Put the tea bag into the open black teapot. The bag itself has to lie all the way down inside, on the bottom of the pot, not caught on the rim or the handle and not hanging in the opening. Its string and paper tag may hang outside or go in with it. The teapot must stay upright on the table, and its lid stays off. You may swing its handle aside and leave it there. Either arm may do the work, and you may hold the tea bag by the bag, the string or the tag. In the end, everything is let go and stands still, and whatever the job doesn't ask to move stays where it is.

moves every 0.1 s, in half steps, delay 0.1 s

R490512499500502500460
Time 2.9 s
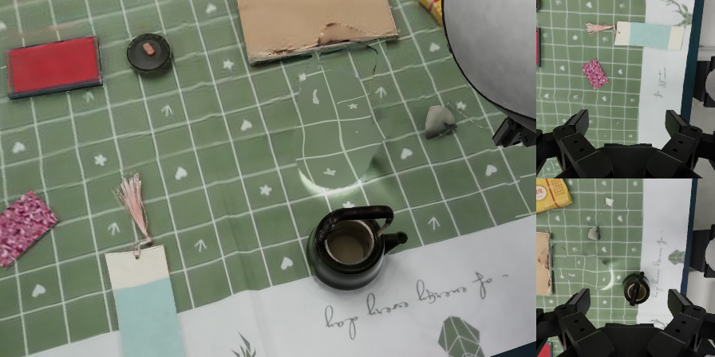C569 R544625316500600497529497404085e581539206 L428623284503600500530499404085e461539170

R482526498500506500460
R463550497502510501460
R447572494500516500460
R448572492500514500460
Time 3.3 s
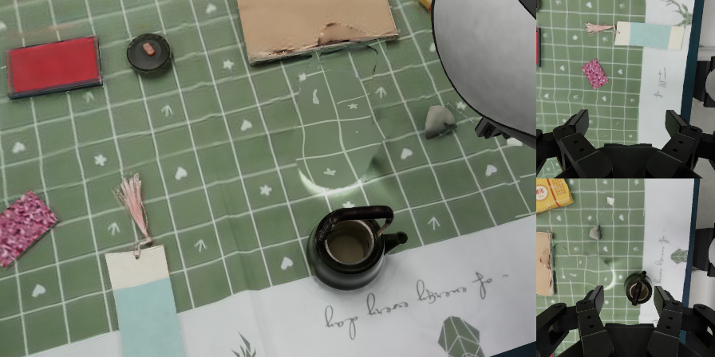C569 R542627316500600499527499404050e581538206 L428623284503600500530499404085e461539170

R444580492497516501460
R441582494497518501470
R440584496497518501484
R441590494497520501500
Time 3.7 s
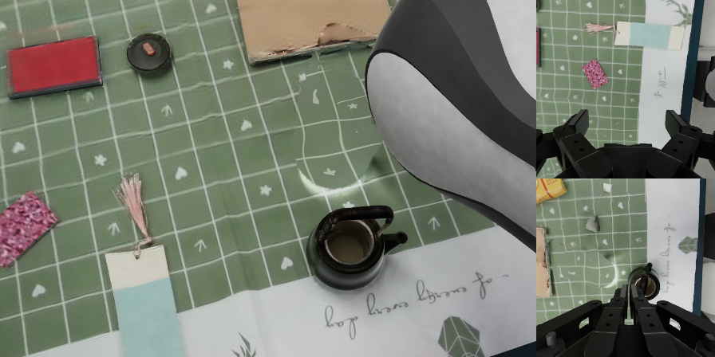C569 R533638315501600501520500402002e578536211 L428623284503600500530499404085e461539170

R443592494497520501500
R449588494497518503500
R462570494497514503500
R468562494497514503499
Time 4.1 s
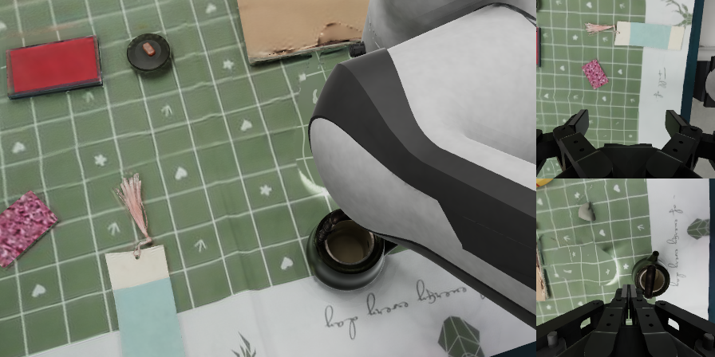C569 R527648315501600501514501401002e575534217 L428623284503600500530499404085e461539170

R474554496497512501499
R477550495497512501499
R479548493497510501499
R481542494497510501499
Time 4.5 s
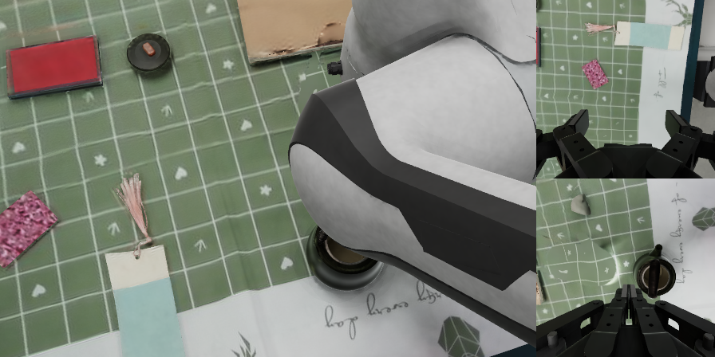C569 R524654315501600501510501400002e572532223 L428623284503600500530499404085e461539170

R483538494497510503499
R485534495497508503499
R485534495497508503499
R487534494497508501499
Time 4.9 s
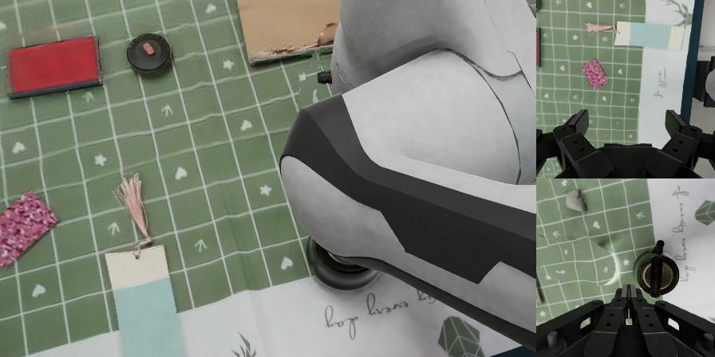C569 R523657315500600501508501400002e571532226 L428623284503600500530499404085e461539170

R487534494497508501499
R490528493497508501499
R492522493497506501499
R494518494497506501499
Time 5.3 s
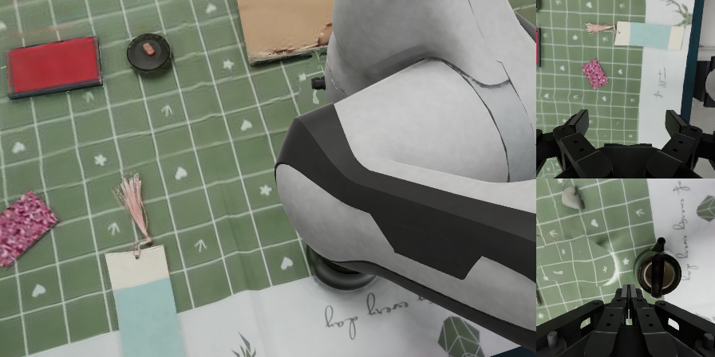C569 R522660315501600501507501400002e570532228 L428623284503600500530499404085e461539170

R493516496
R493516496
R493516496
R495514496
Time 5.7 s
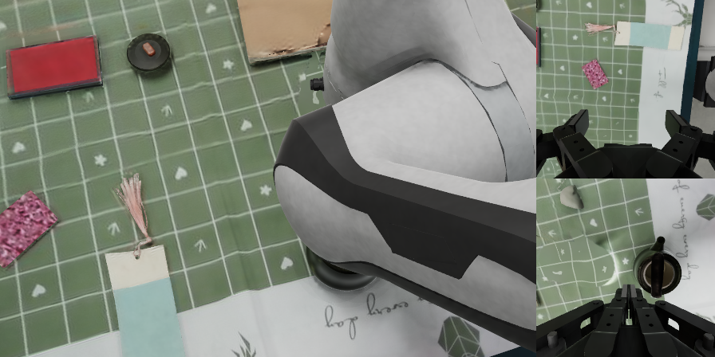C569 R521660314500600501505501400002e570531229 L428623284503600500530499404085e461539170

R499510497
R500506500
hold
hold
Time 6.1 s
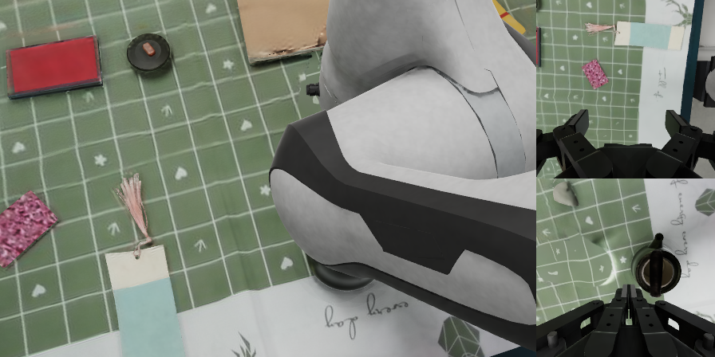C569 R521662314500600500504500400002e569531231 L428623284503600500530499404085e461539170

R501496503
R501496503
hold
hold
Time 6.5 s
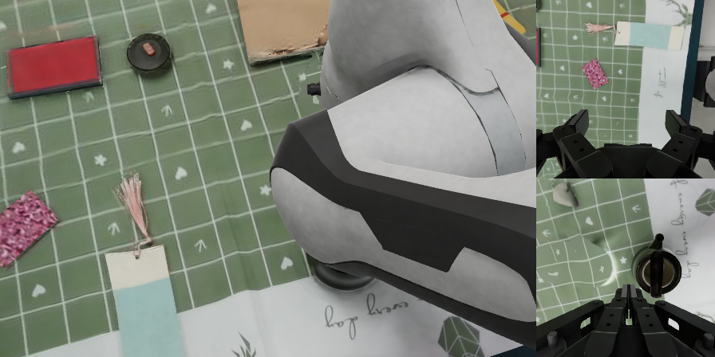C569 R521662314500600500504500400002e568531231 L428623284503600500530499404085e461539170

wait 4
R500514500
R500534500
R501556496
R501576490
R506566468
R508548450
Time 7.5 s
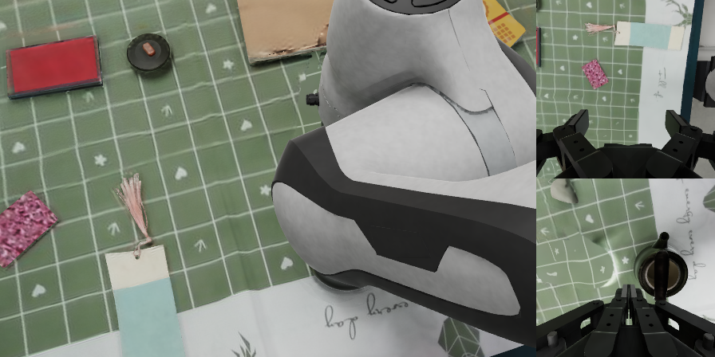C569 R520667314499600501504501400002e567531234 L428623284503600500530499404085e461539170

R509528433
R509514427
R506504441
R510502444
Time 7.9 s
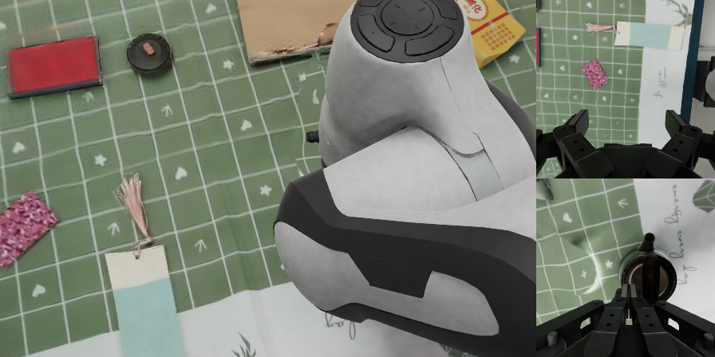C569 R521673307500600498504498400002e566531236 L428623284503600500530499404085e461539170

R512502449
R511502459
R510506463
R508508467
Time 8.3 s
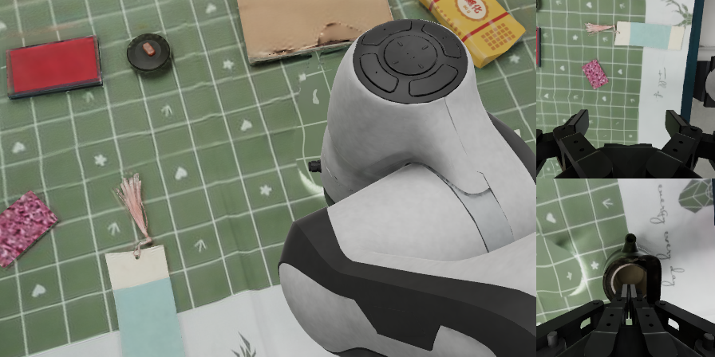C569 R522674301500600498504498400002e567531232 L428623284503600500530499404085e461539170

R508510469
R507508473
R506508475
R505510477
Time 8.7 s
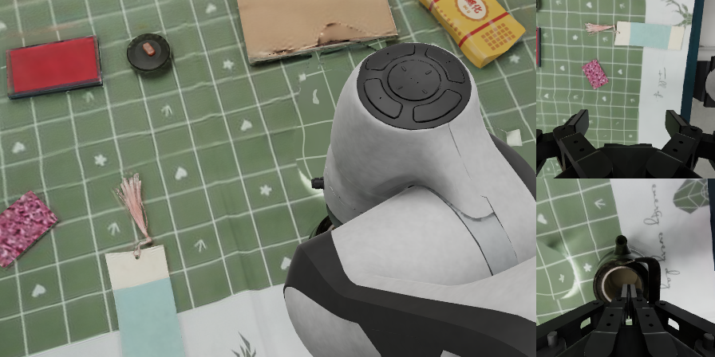C569 R522676299500600499504499400002e567531232 L428623284503600500530499404085e461539170

R505512477
R505510478
R502508480
R501506484
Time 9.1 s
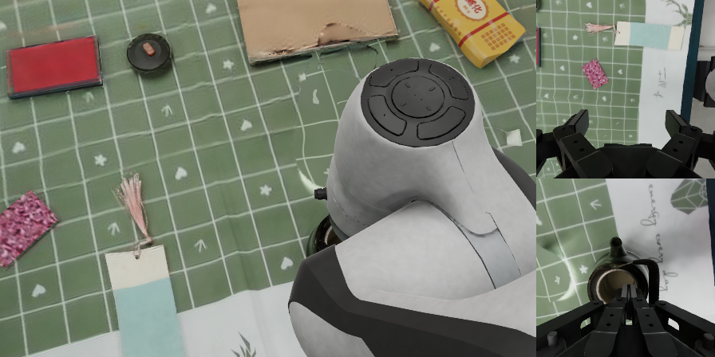C569 R523677297500600500504500400002e567531232 L428623284503600500530499404085e461539170

R500504485
R500502487
R500502487
R502502488
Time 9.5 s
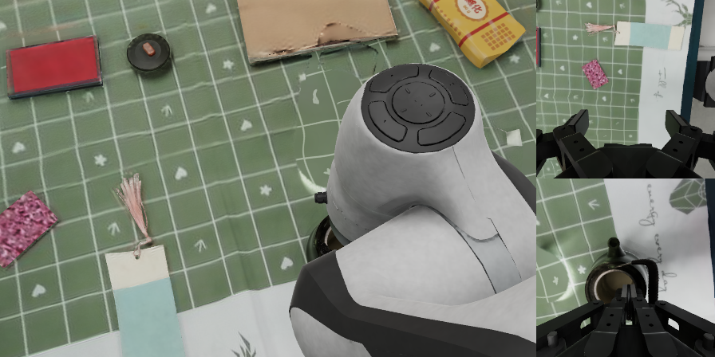C569 R523678296500600500504500400002e567531232 L428623284503600500530499404085e461539170

R502500492
R503498497
R502496501
R501496503
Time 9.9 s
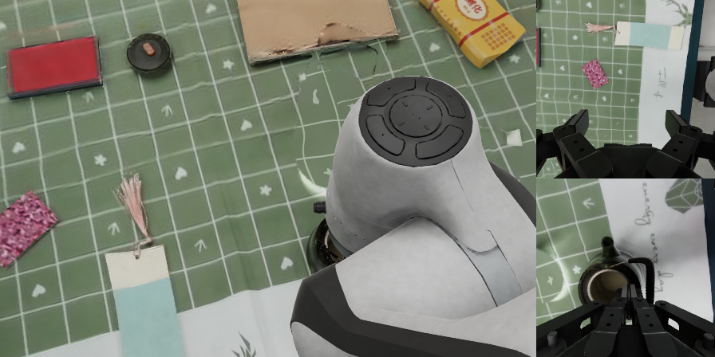C569 R523678295500600500504500400002e568531231 L428623284503600500530499404085e461539170

R501496503
R501496503
R501496503
hold
hold
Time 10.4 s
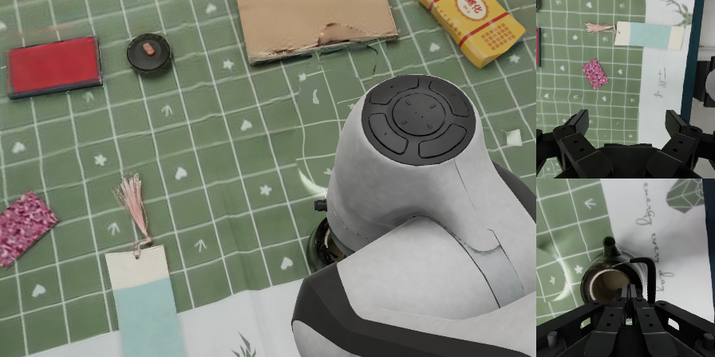C569 R523678296500600500504500400002e568531231 L428623284503600500530499404085e461539170

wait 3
R499488508
R498474518
R501456536
R504440552
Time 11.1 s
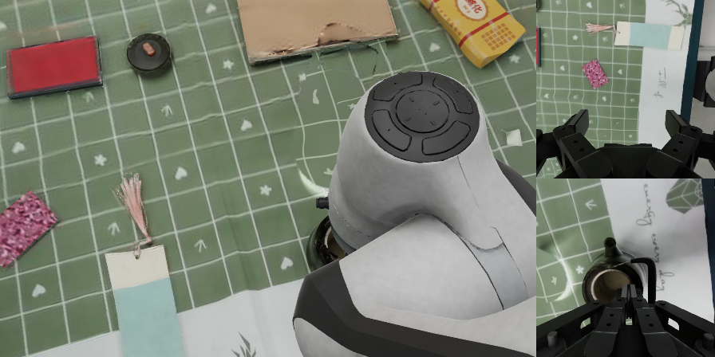C569 R523677296500600500503500400002e569531230 L428623284503600500530499404085e461539170

R521450572500496500540
R541466587501494498540
R548484579501494496540
R557498579498494493530
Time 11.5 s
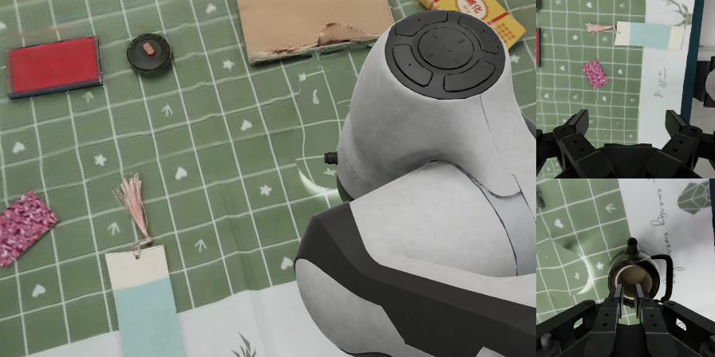C569 R525669306497600502501502400025e571532227 L428623284503600500530499404085e461539170

R556506581498494493519
R558512588496492494508
R558518594494492494500
R561524599494492494500
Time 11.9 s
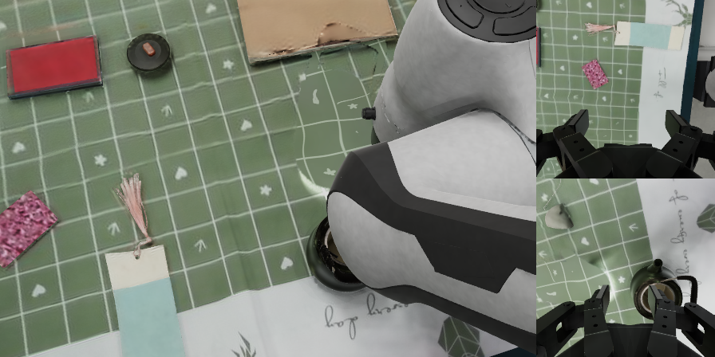C569 R532667314497600503501503400044e571532229 L428623284503600500530499404085e461539170

R560526601494494494500
R559528603494494494500
R559528603494492494500
R559528599494492494500
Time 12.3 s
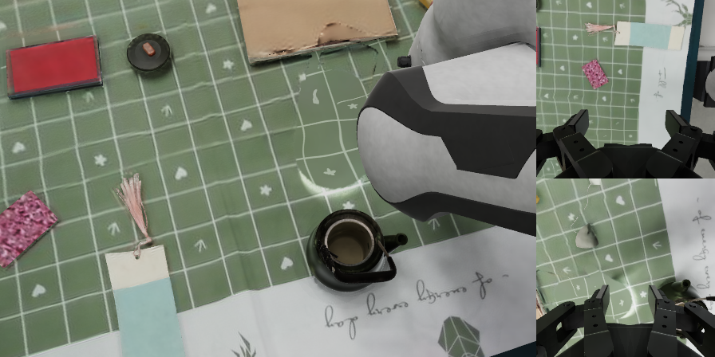C569 R540667325498600503501503400044e569531237 L428623284503600500530499404085e461539170

R546528578493492496500
R541530568494492494500
R537528560494492494500
R535526555496492494500
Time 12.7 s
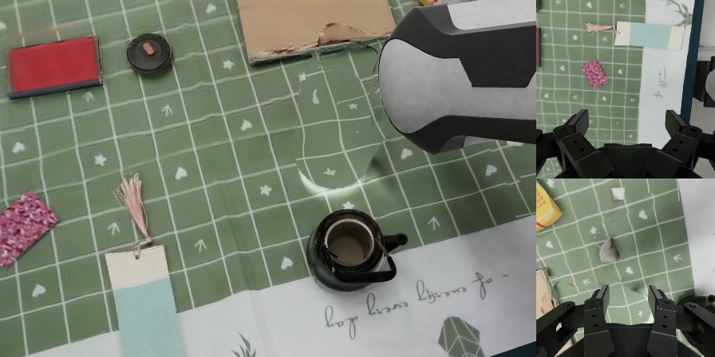C569 R546667335497600503501503400044e569531246 L428623284503600500530499404085e461539170

R534524551496492494500
R533524546496492494500
R531524540494492494500
R530526537494492494500
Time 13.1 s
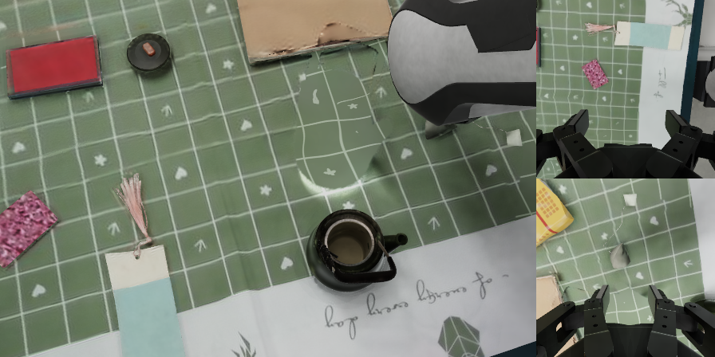C569 R548668340497600503500503400044e568532250 L428623284503600500530499404085e461539170

R529526534494492494500
R528526536494492494500
R529526534494492494500
R526524529496492494500
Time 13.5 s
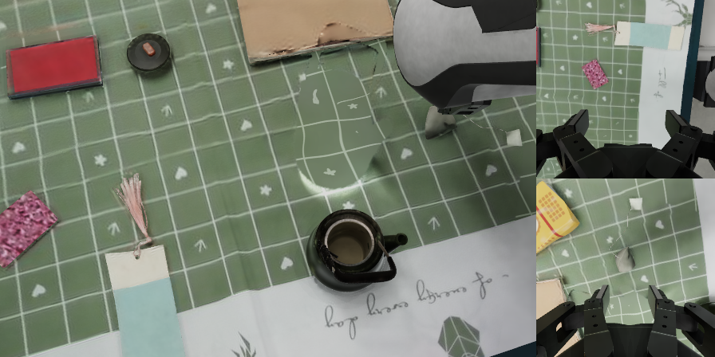C569 R550668342497600502500502400044e568532252 L428623284503600500530499404085e461539170

R524524524496492494500
R520524521496492494500
R519524519496492494500
R517524518496492494500
